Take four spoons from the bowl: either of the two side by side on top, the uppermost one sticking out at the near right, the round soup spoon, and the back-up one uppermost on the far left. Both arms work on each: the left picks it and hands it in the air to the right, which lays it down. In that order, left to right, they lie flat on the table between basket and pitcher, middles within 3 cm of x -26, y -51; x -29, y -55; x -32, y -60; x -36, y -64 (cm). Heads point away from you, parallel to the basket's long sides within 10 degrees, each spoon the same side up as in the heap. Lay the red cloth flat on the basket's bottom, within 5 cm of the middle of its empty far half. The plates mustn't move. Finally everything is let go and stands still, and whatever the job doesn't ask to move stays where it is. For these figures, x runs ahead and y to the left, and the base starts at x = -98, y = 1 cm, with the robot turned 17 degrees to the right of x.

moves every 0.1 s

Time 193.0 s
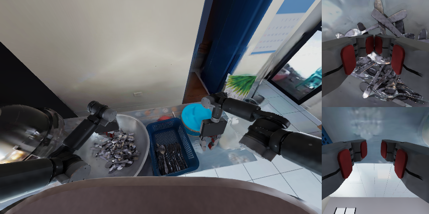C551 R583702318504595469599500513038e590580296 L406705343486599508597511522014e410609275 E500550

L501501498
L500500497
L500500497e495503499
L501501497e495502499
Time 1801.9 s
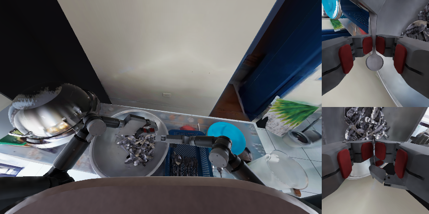C551 R489680321428562531432430481005e590628235 L488680337566571526431570481012e403621255 E500550

R500500500500500500506
R500501500500500500506
hold
R500500500500500500505
R500500500500500500505
R500500500500500500505
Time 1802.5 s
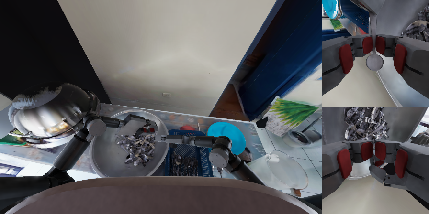C551 R489680321428562531432430481004e590628235 L488680337566571526432570481012e403621255 E500550

R500500500500500500506 L501500500500500500508
R500500500500500500506 L500500500500500500508
R500500500500500500506
hold
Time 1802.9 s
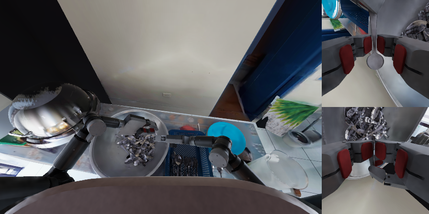C551 R489680321428562531432430481005e590628235 L488680338566571526431570481017e403621255 E500550

R500500500500500500505
R500500500500500500506
R500500500500500500505
R500500500500500500505
R500500500500500500506 L501500500500500500509
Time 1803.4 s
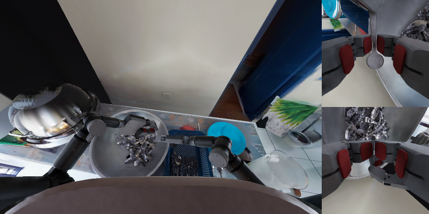C551 R489680321428562531432430481005e590628235 L488680338566571526431570481021e403621255 E500550

R500500500500500500505 L500500500500500500509
hold
R500500500500500500507 L500500500500500500506
R499500500500500500505
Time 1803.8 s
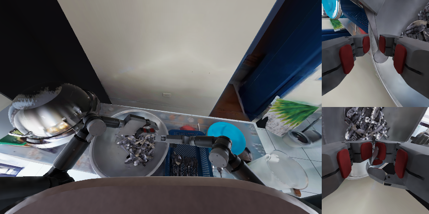C551 R489680321428562531432430481004e590628235 L488680338566571526431570481024e403621255 E500550

R500500500500500500505
R500500500500500500506
R500501500500500500506
R500500500500500500505
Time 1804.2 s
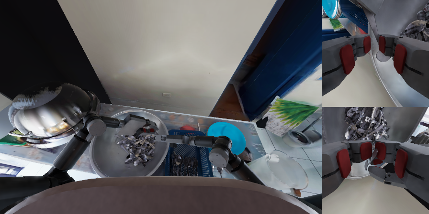C551 R489680321428562531432430481006e590628235 L488680338565571526431570481024e403621255 E500550

R500500500500500500506
L500500500500500500505
R500500500500500500507
hold
